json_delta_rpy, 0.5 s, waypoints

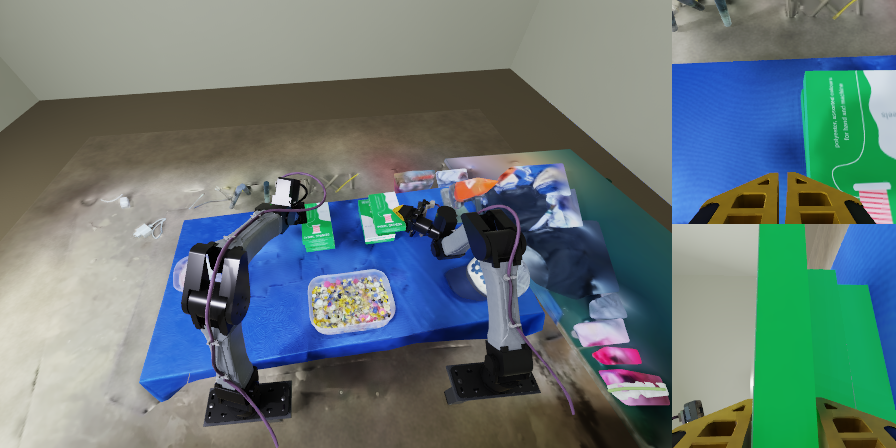R 537 -172 65, 68 73 -6, -1 -7 -100, 22. L 505 193 144, 69 2 -72, 3 -100 0, 0. Camera -101 75 815, 63 -3 -78, -8 -100 -3

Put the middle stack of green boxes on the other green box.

{"right": {"position": {"x": -0.8, "y": 1.5, "z": -0.5}, "rotation": {"roll": 0.0, "pitch": 0.2, "yaw": 0.3}, "grip": 0.57}, "left": {"position": {"x": -0.2, "y": -0.1, "z": -0.2}, "rotation": {"roll": 0.0, "pitch": 0.1, "yaw": 0.0}}}
